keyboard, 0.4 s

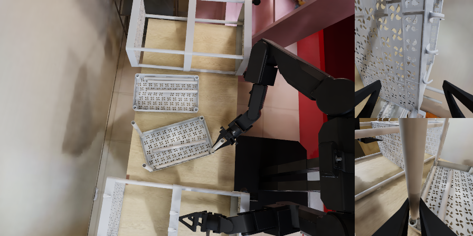R 174 1167 175, -73 29 -62, -65 -1 76, 15. L 40 1095 -115, -92 38 10, -38 -92 3, 99. Camera 1285, 0 97 26, 100 0 0

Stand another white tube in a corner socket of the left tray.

R> d4 f7 w1 x15
